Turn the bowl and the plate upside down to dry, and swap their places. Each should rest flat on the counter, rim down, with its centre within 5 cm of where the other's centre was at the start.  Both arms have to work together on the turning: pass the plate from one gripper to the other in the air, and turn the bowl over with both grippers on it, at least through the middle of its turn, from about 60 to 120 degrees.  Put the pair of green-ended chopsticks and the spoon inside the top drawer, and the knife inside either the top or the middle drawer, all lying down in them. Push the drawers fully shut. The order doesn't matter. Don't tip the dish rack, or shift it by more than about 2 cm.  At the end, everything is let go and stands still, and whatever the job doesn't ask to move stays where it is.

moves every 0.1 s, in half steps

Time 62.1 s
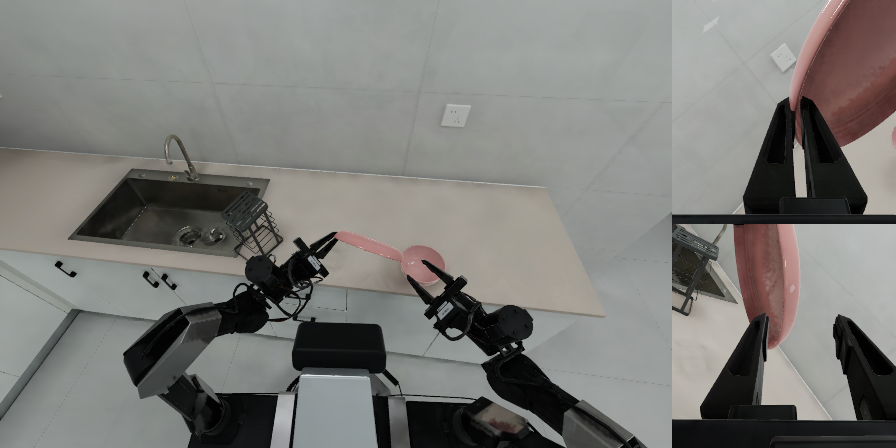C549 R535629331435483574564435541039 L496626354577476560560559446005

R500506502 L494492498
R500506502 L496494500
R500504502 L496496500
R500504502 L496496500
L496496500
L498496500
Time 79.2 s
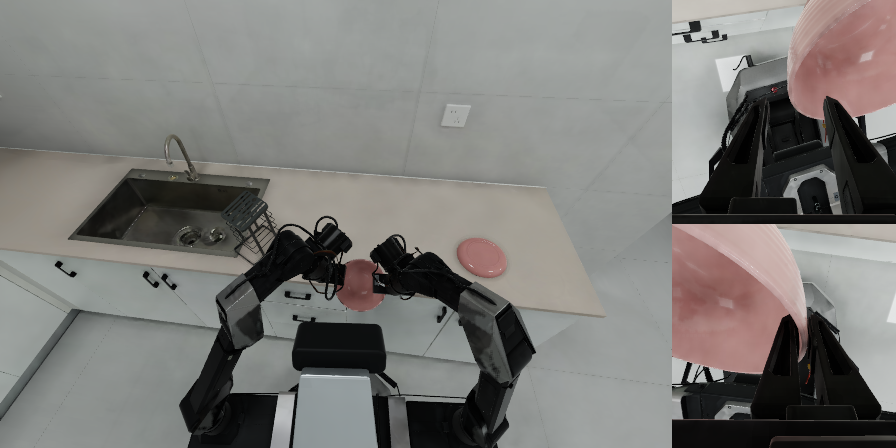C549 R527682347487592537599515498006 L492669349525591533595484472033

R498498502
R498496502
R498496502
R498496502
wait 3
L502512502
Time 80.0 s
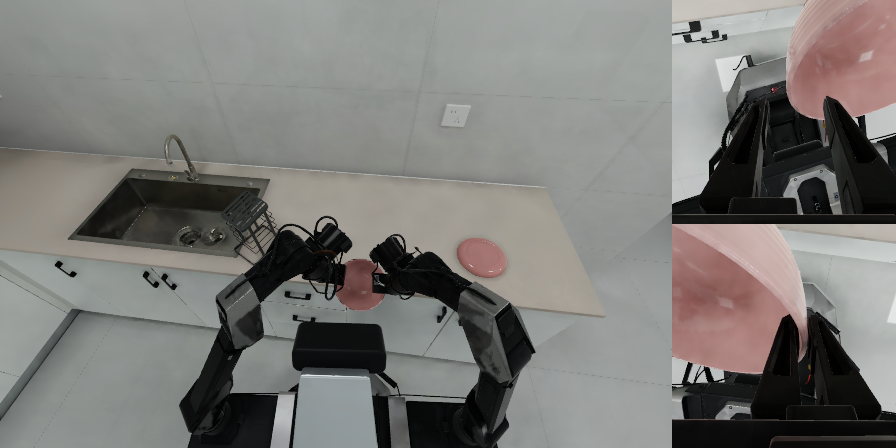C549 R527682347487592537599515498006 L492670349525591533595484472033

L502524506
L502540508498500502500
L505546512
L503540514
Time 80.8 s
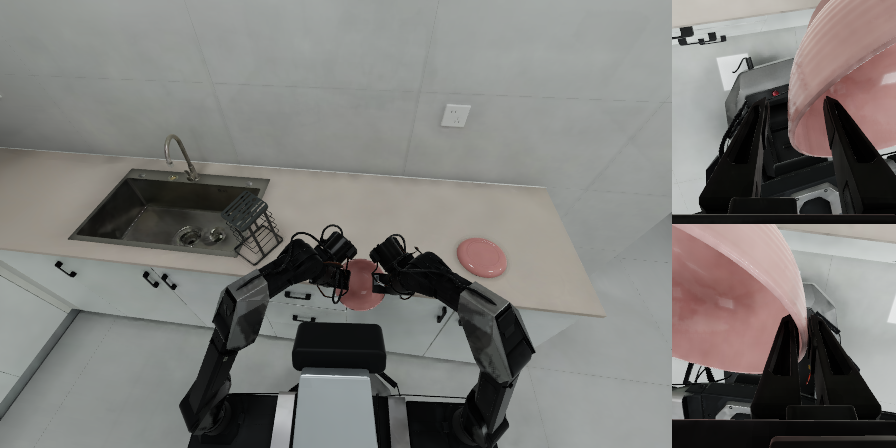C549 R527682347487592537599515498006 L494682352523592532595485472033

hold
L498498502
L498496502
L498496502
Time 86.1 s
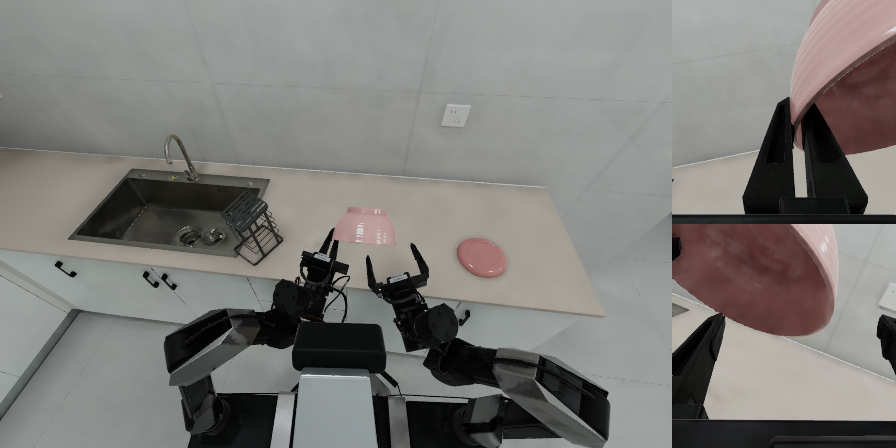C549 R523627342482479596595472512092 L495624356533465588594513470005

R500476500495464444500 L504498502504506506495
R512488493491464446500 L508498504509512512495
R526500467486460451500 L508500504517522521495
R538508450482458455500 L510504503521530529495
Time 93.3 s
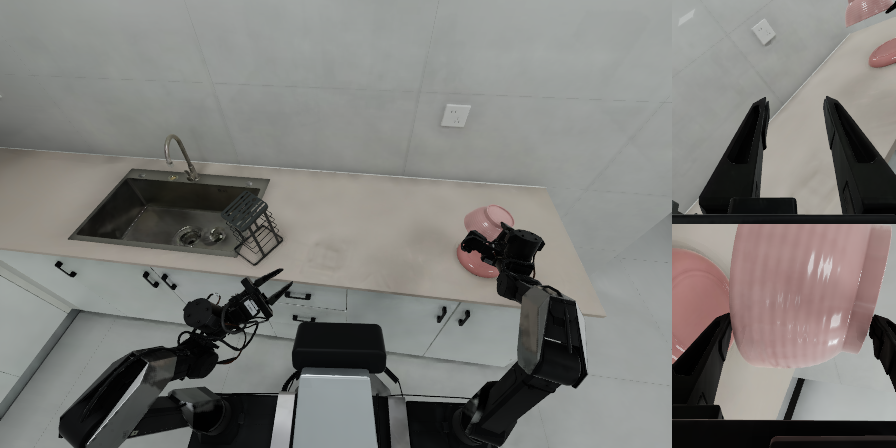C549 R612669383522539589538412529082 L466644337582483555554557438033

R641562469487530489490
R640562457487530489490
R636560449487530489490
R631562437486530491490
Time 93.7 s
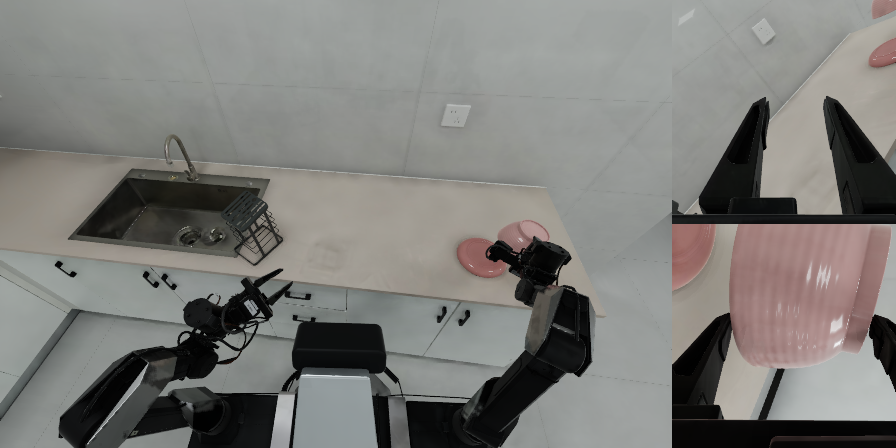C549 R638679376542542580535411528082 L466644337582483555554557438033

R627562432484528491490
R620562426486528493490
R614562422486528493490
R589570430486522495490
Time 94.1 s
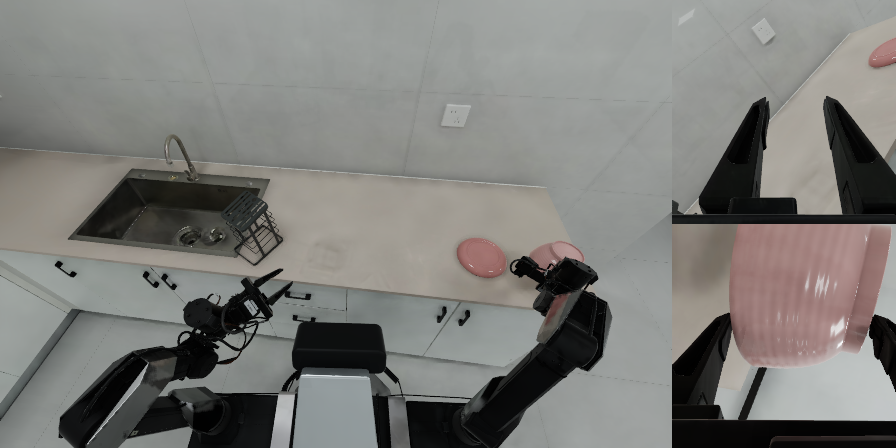C549 R661689363559545568533411530082 L466644337582483555554557438033

R569576440490518498490
R534576466494510500490
R513572483496504502490
R500556494
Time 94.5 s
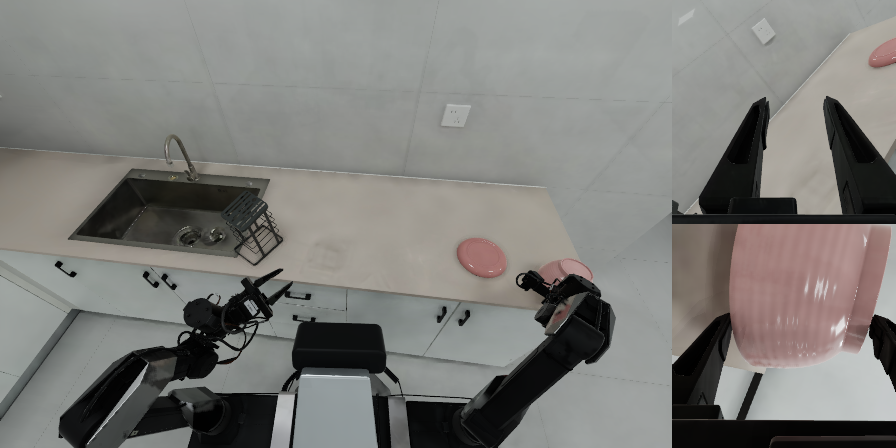C549 R670702356565546561534411531082 L466644337582483555554557438033

R498540496
R498520498
R498514498
R498510498
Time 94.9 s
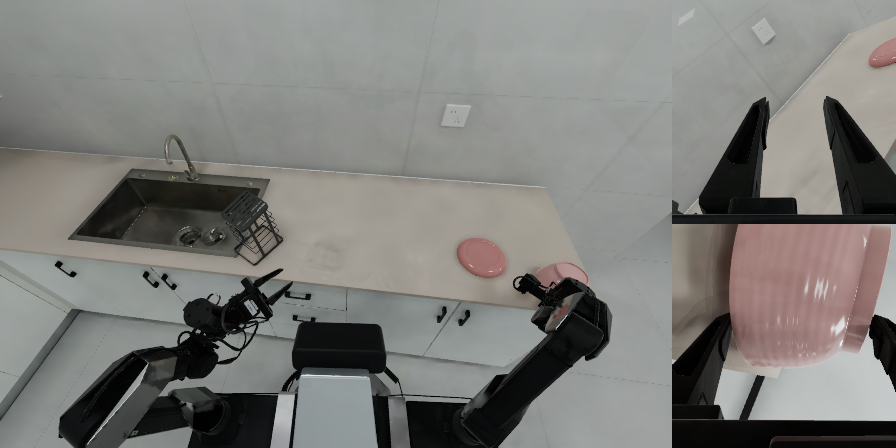C549 R670707356564547561535412531082 L466644338582483555554557438033

R498506498
R498504498
R498504498
R498504498
R498504498
R498504500
R498504500
hold
R498502498498500500514 L500500498500500500540
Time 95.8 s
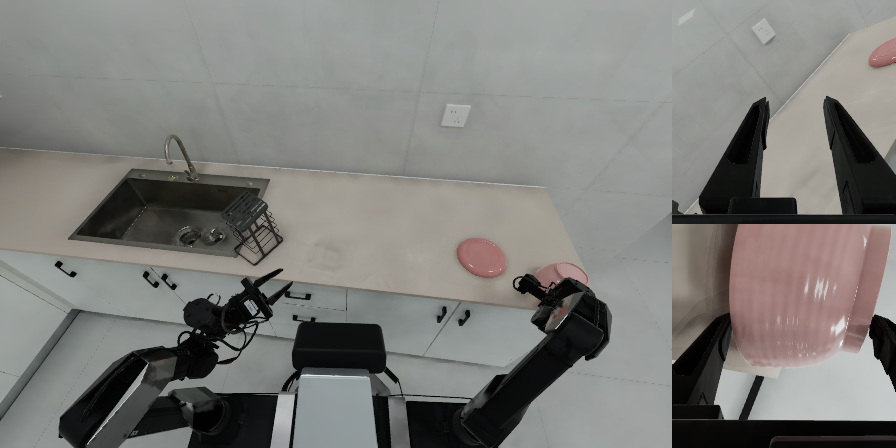C549 R670707356564547561535412531082 L466644337582483555554557438040

R498500498498500500511 L500500498500500500540
R500500498500500500510 L500500498500500500540
L500500500500500500526
R498500498 L500500500500500500513
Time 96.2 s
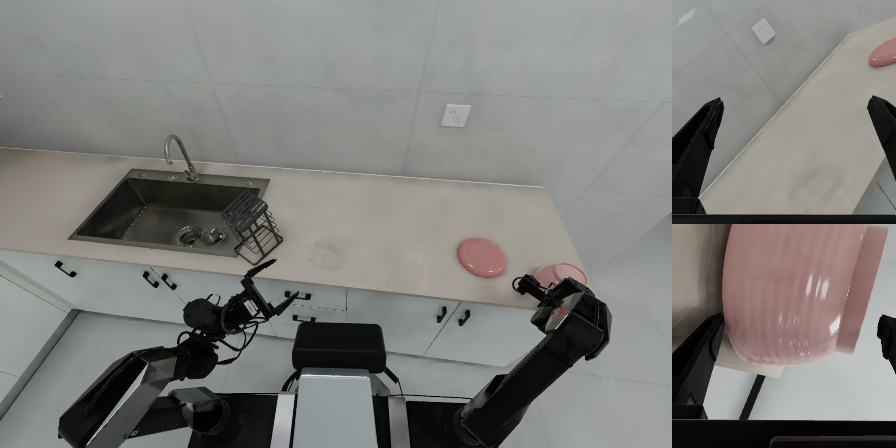C549 R670707355564548560535412532092 L465644337582483555554557438088

R494500494
R487500489
R483500485
R475488477498500502500
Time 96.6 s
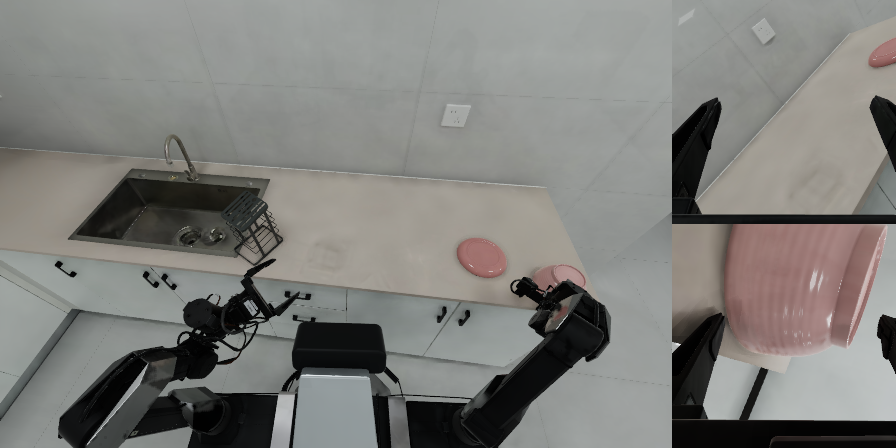C549 R668708354564547561535412532092 L465644337582483555554557438091

R471480471496500504500
R462448464492500508500
R458424460489500513500
R460410464491502510500
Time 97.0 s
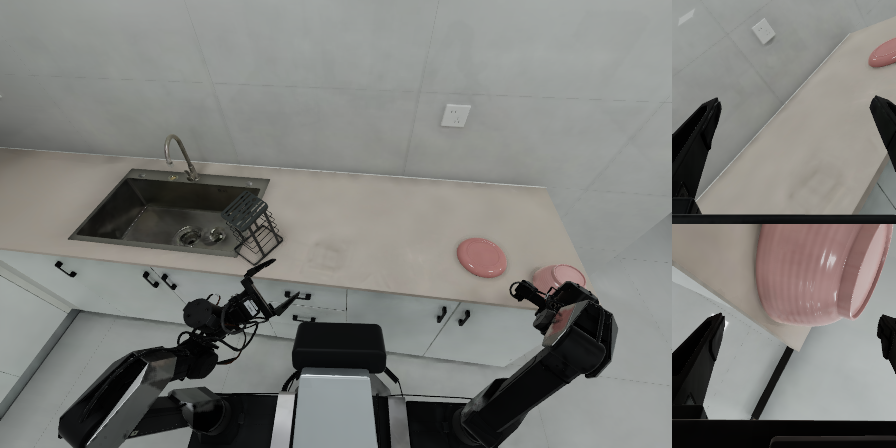C549 R659702345559559556543419540092 L465644337582483555554557438091

R468408470494502506500
R477436479
R485456487498500500500
R494478494
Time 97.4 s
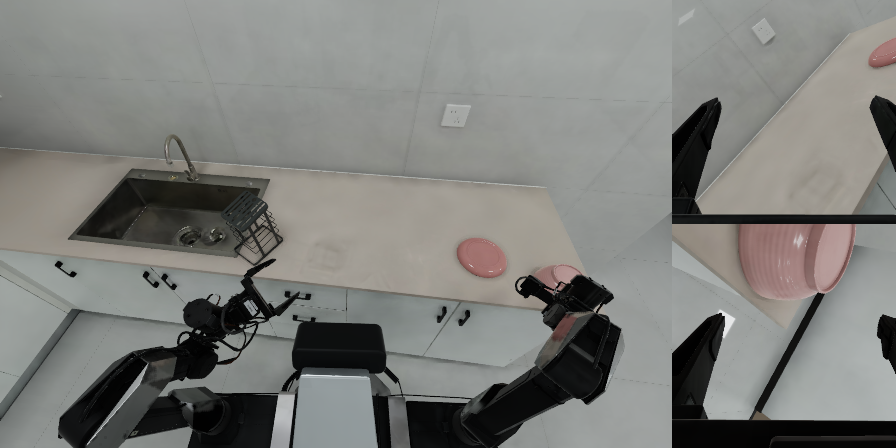C549 R655691341558562554546421541092 L465644337582483555554557438091

R498490498
R500494502
R500496500
R498496500
R498496502
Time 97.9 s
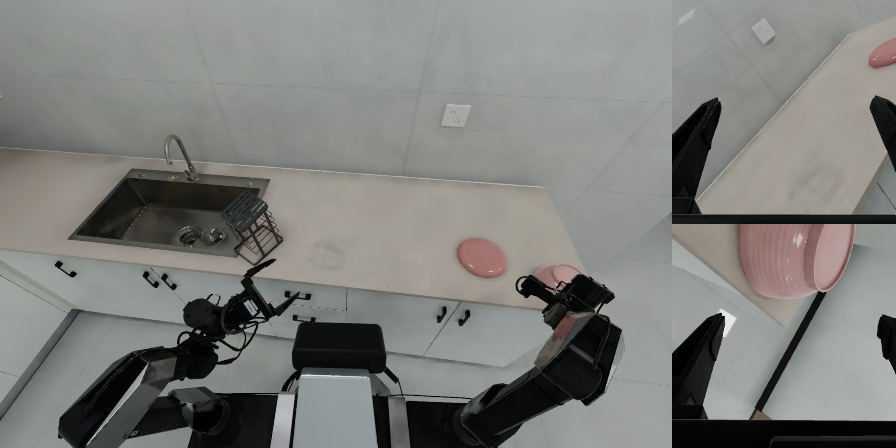C549 R655690341558562554546421542092 L465644337582483555554557438091

hold
hold
hold
hold
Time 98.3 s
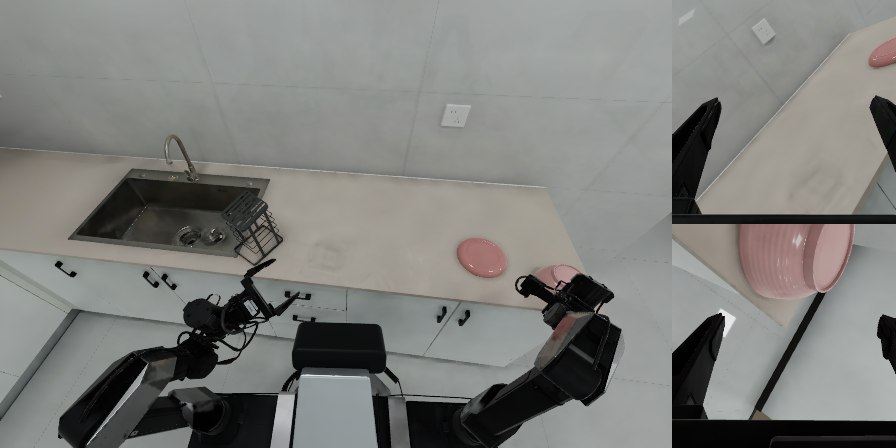C549 R655690341558562554546421542092 L465644337582483555554557438091

hold
hold
hold
hold
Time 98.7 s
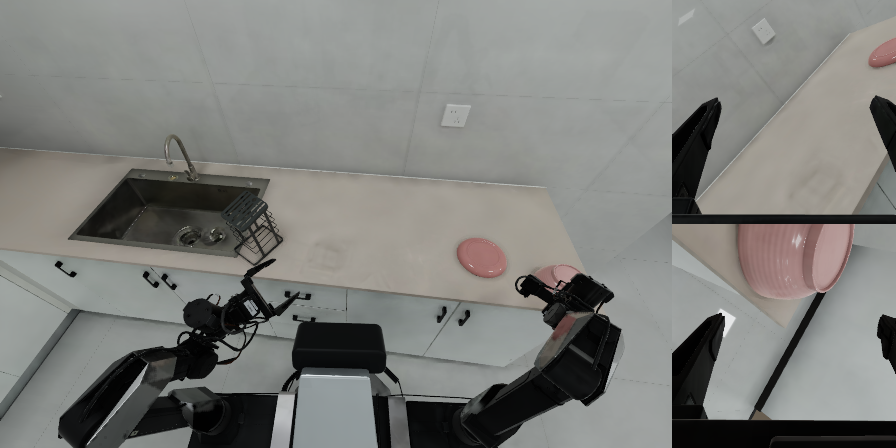C549 R655690341558562554546421542092 L465644337582483555554557438091

hold
hold
hold
hold
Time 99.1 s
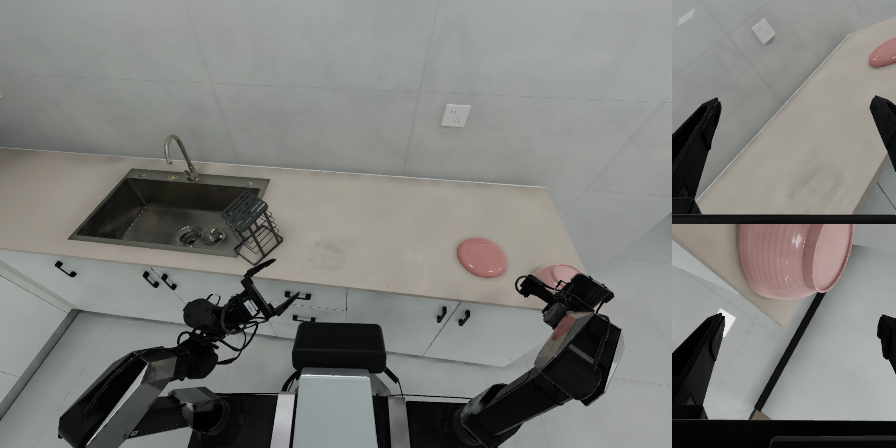C549 R655690341558562554546421542092 L465644337582483555554557438091

done
